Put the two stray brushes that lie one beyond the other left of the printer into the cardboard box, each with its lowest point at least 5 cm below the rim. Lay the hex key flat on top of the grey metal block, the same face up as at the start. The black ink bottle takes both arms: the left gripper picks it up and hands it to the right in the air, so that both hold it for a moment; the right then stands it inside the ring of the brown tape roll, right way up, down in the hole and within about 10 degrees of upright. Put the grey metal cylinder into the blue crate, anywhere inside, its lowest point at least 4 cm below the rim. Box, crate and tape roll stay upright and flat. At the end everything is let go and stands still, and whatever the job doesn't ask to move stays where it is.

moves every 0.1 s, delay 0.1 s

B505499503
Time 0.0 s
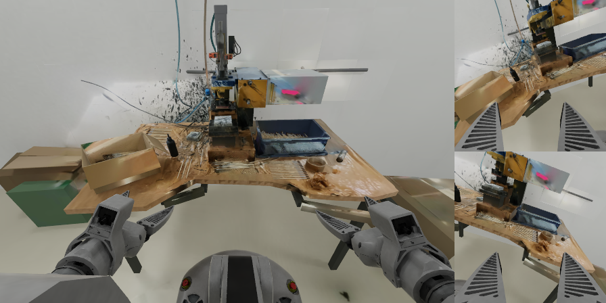C532 R575600336504536593595469508119e608547182 L444598341503536593594530485119e397545191 E500530

B509498505
B514497507
B518496507
B520495508
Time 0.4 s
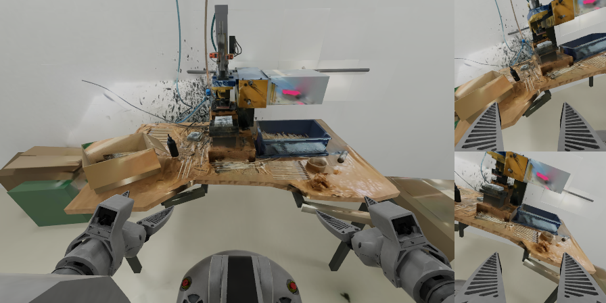C532 R575600337504536593595469508119e608547183 L444598341503536593594530486119e398545191 E500530

B521495508
B522494508
B522494508
B522494508
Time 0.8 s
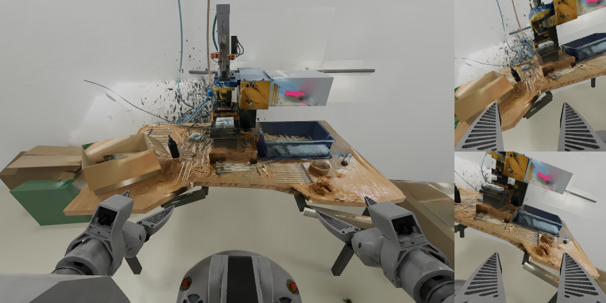C533 R581603340502536593595469509119e616549186 L450601342502536593595530487119e405547192 E500530

B522494508
B521494508
B521494508
B521494508
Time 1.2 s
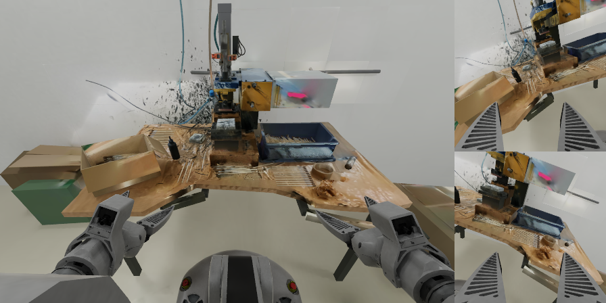C532 R574598337503536593595469508119e607545183 L443597341503536593594530486119e397543191 E500530

B521494508
B522494508
B522494508
B522494508
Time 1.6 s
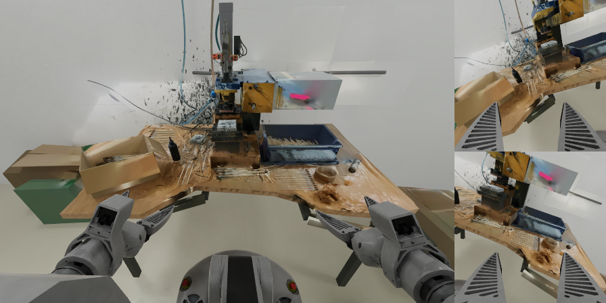C533 R573605335504536593595469508119e607551181 L442603339503536593594530486119e396549190 E500530

B521494508
B521494508
B521494508
B521494508
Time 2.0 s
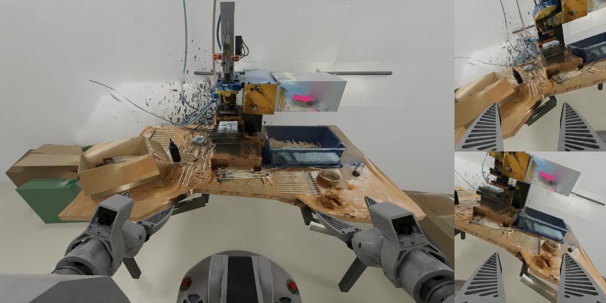C532 R576599338504536593595469507119e608546183 L445597343504536593594530485119e397544194 E500530

B521494508
B521494508
B521494508
B522494508
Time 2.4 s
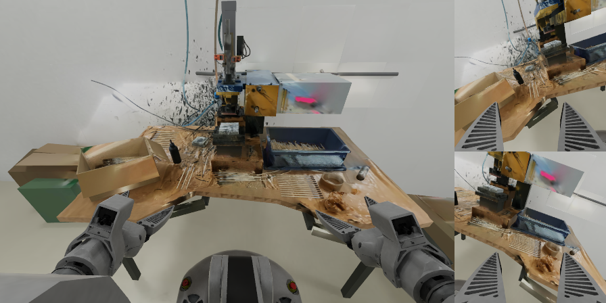C533 R576599338504536593595469508119e608546183 L445598343503536593594530485119e398544194 E500530

B522494508
B522494508
B521493508
B521493508
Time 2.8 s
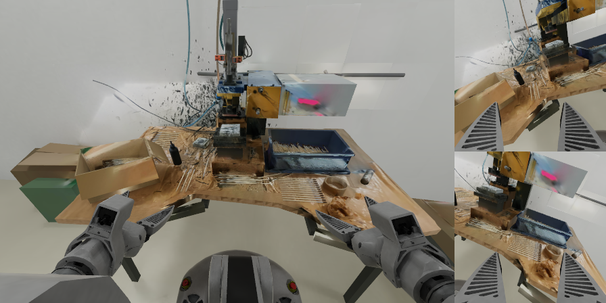C532 R573601337504536593595469508119e606547183 L442599341503536593594530486119e396545191 E500530

B521493508
B521494508
B521494508
B521494508
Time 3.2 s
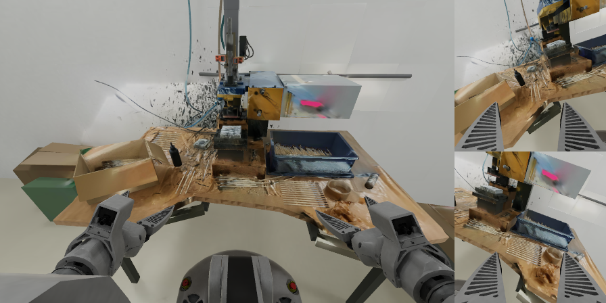C532 R576603341503536593595469508119e609549187 L445601345503536593594530486119e398547195 E500530

B521494508
B521494508
B522494508
B522494509
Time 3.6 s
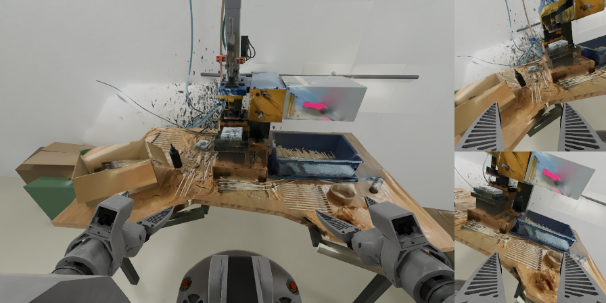C532 R573598341502536593595469510119e608545188 L441597343501536593595530487119e397543193 E500530

B522494508
B521494508
B521494508
B521494508
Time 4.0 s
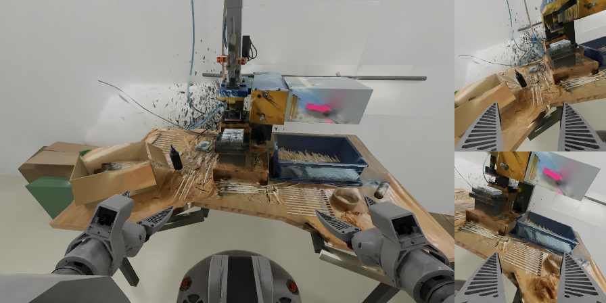C532 R576595335504536593595469508119e609542181 L445594339503536593594530486119e398540190 E500530

B521494508
B521493508
B521493508
B521493508
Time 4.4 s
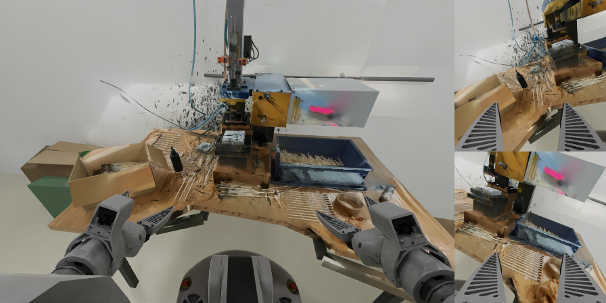C533 R576601337503536593595469508119e609548183 L445599340503536593594530486119e398546191 E500530

B521494508
B521494508
B521494508
B521494508
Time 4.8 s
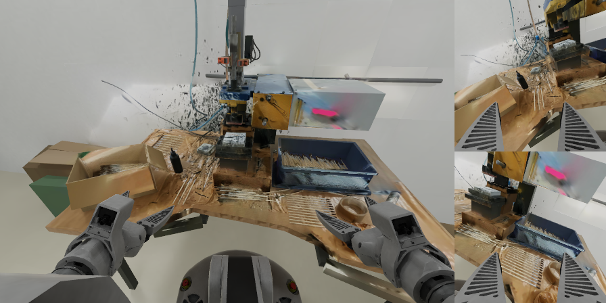C532 R578600335504536593595469508119e610547181 L447599340503536593594530485119e400545191 E500530

B521494508
B521494508
B521494508
B521494509
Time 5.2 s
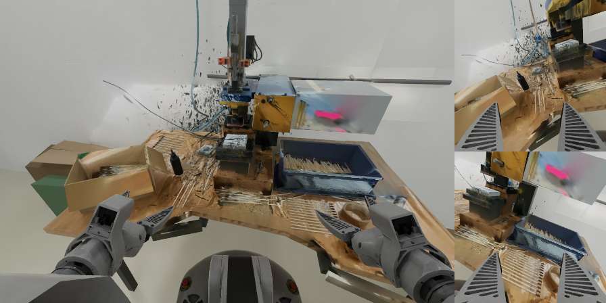C532 R576599337504536593595469508119e608546183 L445598342503536593594530485119e398544192 E500530

B521493508
B521493508
B521493508
B521494508
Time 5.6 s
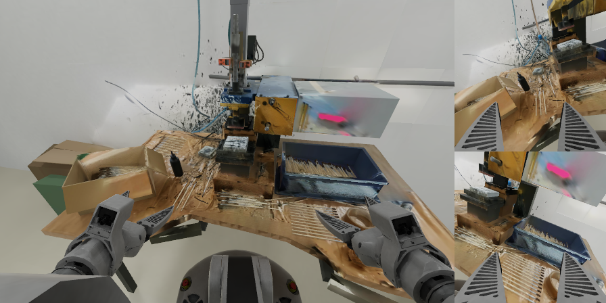C532 R577599339503536593595469509119e611546186 L446597342502536593595530487119e400544192 E500530

B521494508
B521494508
B521494509
B522494508
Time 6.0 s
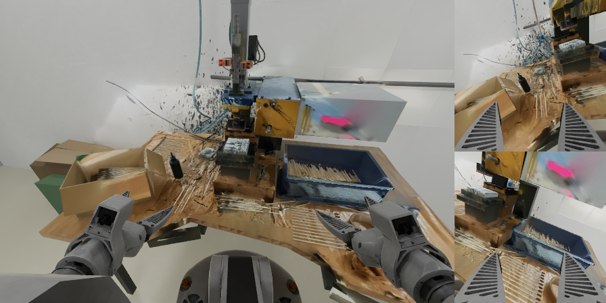C532 R576600337505536593595469507119e608547182 L445599342504536593594530485119e397545193 E500530

B522494508
B522494508
B521494508
B521495508
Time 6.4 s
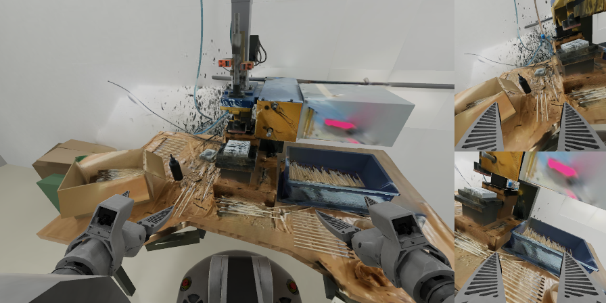C532 R576600339504536593595469508119e608546184 L444598343503536593594530485119e398544193 E500530

B521495508
B521495508
B521495508
B522495508
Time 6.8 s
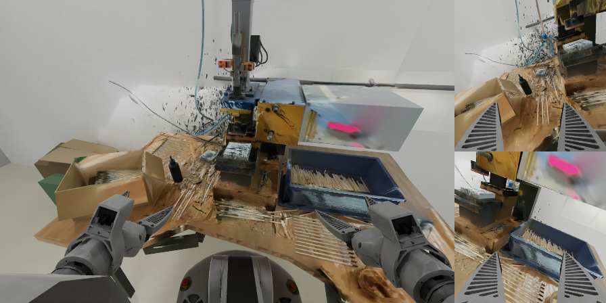C532 R575599337503536593595469509119e609545183 L444597340502536593595530486119e398543190 E500530

B522496508
B522496508
B522496508
B522496508
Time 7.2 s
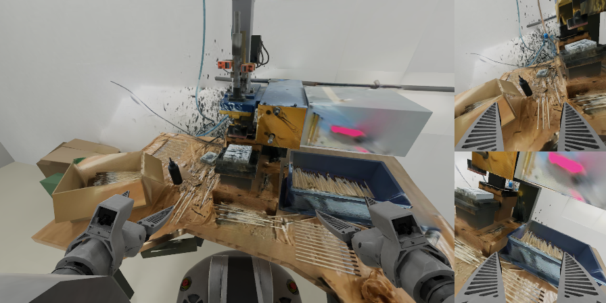C532 R576598337504536593595469507119e608545183 L445596342504536593594530485119e397543193 E500530

B522497508
B517498506
B512499504
B507500502
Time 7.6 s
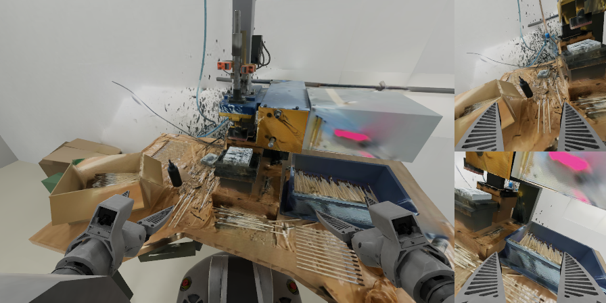C532 R577600336504536593595469508119e610547182 L446599340503536593594530486119e400545191 E500530

hold
hold
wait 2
R504502500500502501500
R508503499499503502500
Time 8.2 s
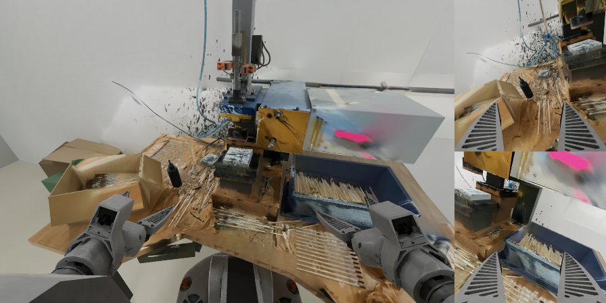C532 R576601336504536593595470508119e608548182 L445599341503536593594530485119e398546191 E500530

R517506497499507503495
R524508496499510505495e478511487
R534513494498514507491e470516485
R542516493498518508494
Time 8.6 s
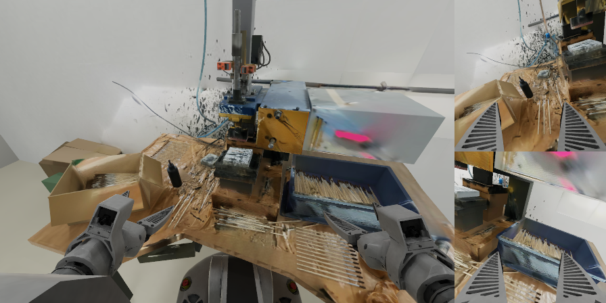C531 R582600335512538592597475498112e601546179 L444595342504536593594530485119e396542193 E500530

R549519492498521510488
R552519491497522511492
R554519490497522510488
R555518491498522510493
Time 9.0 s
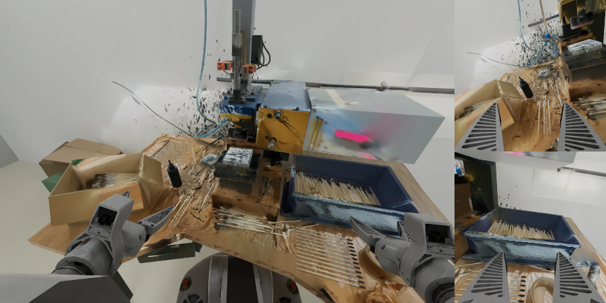C531 R601608331531545584595489471096e590555177 L444595342504536593594530485119e396542193 E500530

R554519491498523510488
R554518491497523510492e469545521
R553518492497522511487e469549529
R552518493498522511492
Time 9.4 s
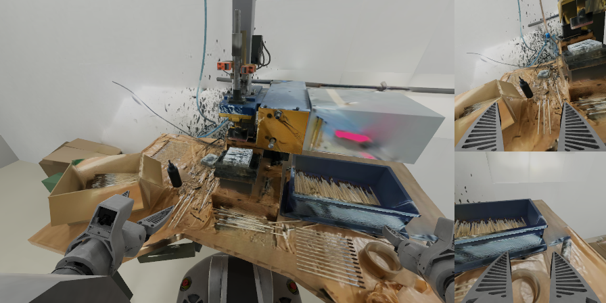C531 R622616325548554569582500443079e580569183 L444595342504536593594530485119e396542193 E500530

R548516494499521510490
R544514495499519509494e481541546
R535512496499515507493e463544555
R527510498499512506500
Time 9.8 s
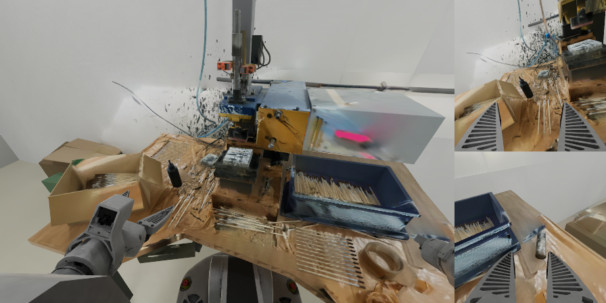C531 R641623320558563553563507422065e572585198 L444595342504536593594530485119e396542193 E500530

R516508500500508505500
R509505503501506504500e470519547
R505502501500503502500e481510530
R498501504
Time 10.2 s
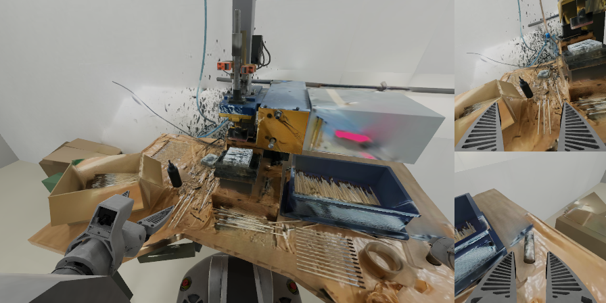C531 R649625319560566545553509416062e560595216 L444595342504536593594530485119e396542193 E500530

R498499503
R499500502
hold
hold
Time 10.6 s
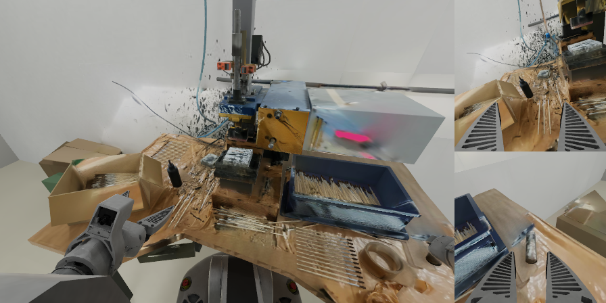C531 R648625320559566546553510416062e558596220 L444595342504536593594530485119e396542193 E500530

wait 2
R503504503
R507508505
R515515512
R520521518501499500500e506504515
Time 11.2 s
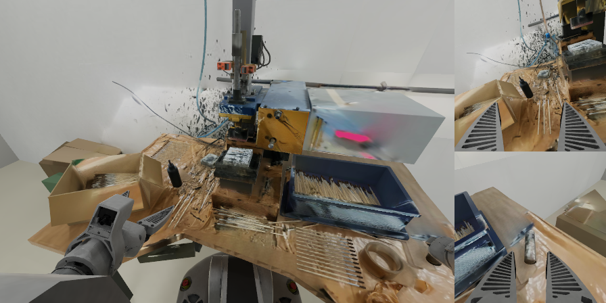C531 R650628320559567545553510416062e559597221 L444595342504536593594530485119e396542193 E500530

R520522520501498500493e505505518
R518521519501499500493
R516518516500499500494
R514515515
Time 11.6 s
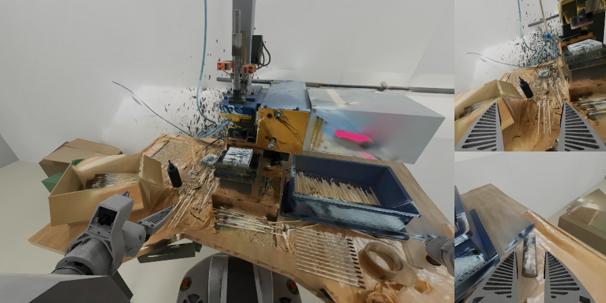C531 R658637326559567546554510416054e562598226 L444595342504536593594530485119e396542193 E500530

R510509511e501503512
R506506509e497502512
R502503506501500500460
R501501502501500500460
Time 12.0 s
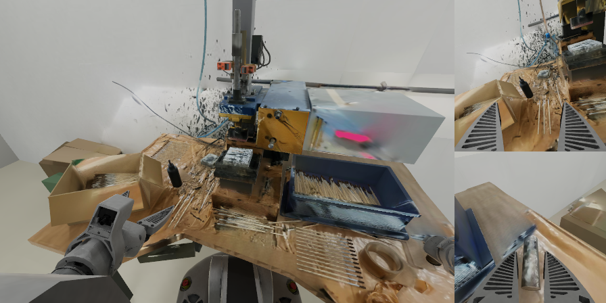C531 R662641330559567546554510417043e564599229 L444595342504536593594530485119e396542193 E500530

R500500501501500500467
R500499501500500500470
R501499500500500500470
R501500500500500500470
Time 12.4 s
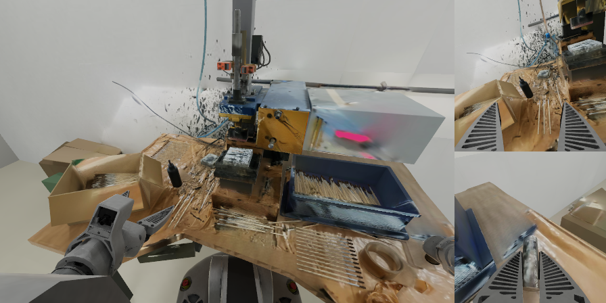C531 R662641330558566547554511417031e563599229 L444595342504536593594530485119e396542193 E500530

hold
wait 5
R500495500
R501490500
R504479500500498500490
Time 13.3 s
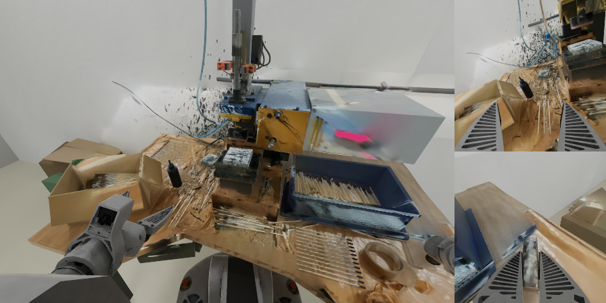C531 R662641330558567547554511417031e564599230 L444595342504536593594530485119e396542193 E500530

R505471500499496499490
R507458499498492498490
R507450500498488499490
R506445505498484498490e564487501
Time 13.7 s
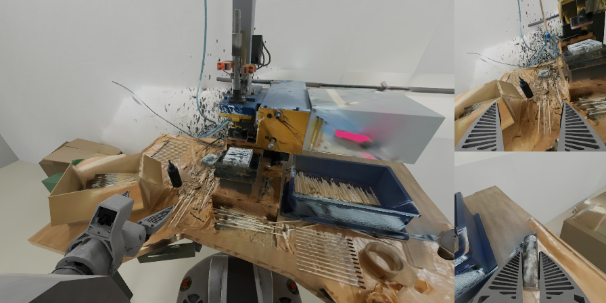C532 R665633329553568550561510422031e574602233 L445599341503536593594530485119e398546191 E500530

R502446511497481497490e580473479
R500457512495480496490e580463474
R497465517494479496490
R482478530495478497490
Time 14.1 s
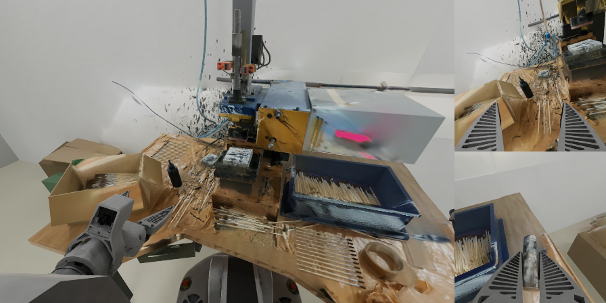C532 R663614335539569561580507441031e599593229 L445599341503536593594530485119e398546191 E500530

R475486537495478497490e546462504
R467494544495477498490e540464511
R467497548495478498490
R466499549496479498490
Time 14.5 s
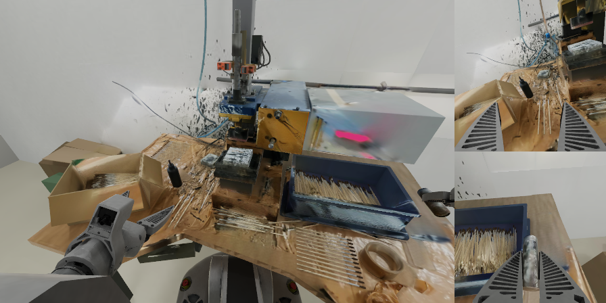C532 R652610350519573566595503468031e617579231 L445599341503536593594530485119e398546191 E500530

R467497550497479498490e531456522
R472504546498482498490e528454515
R478516539498485497490
R483527530498489498490
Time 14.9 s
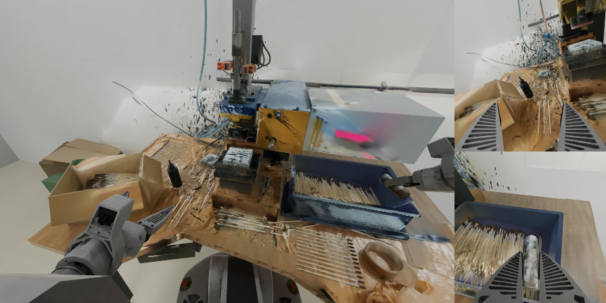C532 R638613369502575566600502495031e628565240 L445599341503536593594530485119e398546191 E500530

R488528527499492498490
R495529521501495499490
R500528516
R502524510
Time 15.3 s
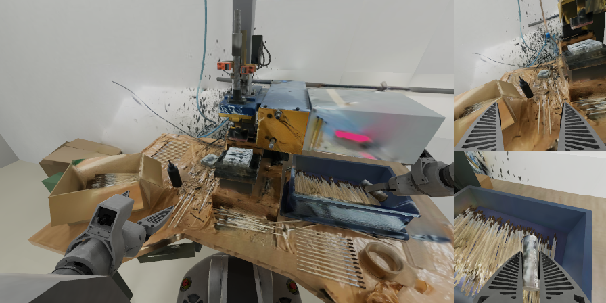C531 R633623378496577564600501505031e628557245 L444595342504536593594530485119e396542193 E500530

R501517508
R501507507e494513505
R501503504e493514505
R498500503500500500520
